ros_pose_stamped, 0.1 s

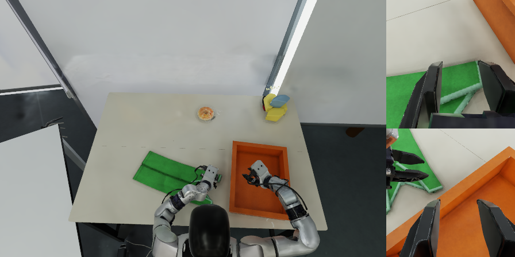R 322 -173 172, 56 59 -58, 72 -70 -1, 36. L 354 -32 62, 75 -36 -56, -44 -90 0, 36. Camera -82 47 1122, 55 2 -84, 5 -100 0
right_pose: {position: {x: 0.3223, y: -0.1726, z: 0.1716}, orientation: {x: -0.821, y: -0.343, z: -0.418, w: 0.183}}
right_gripper: {position: 0.0361}
left_pose: {position: {x: 0.3542, y: -0.0319, z: 0.0625}, orientation: {x: 0.861, y: -0.198, z: 0.456, w: 0.103}}
left_gripper: {position: 0.0357}

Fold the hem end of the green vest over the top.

right_pose: {position: {x: 0.3224, y: -0.1729, z: 0.1719}, orientation: {x: -0.821, y: -0.343, z: -0.419, w: 0.182}}
left_pose: {position: {x: 0.3501, y: -0.0473, z: 0.0623}, orientation: {x: 0.857, y: -0.209, z: 0.459, w: 0.111}}
left_gripper: {position: 0.0364}
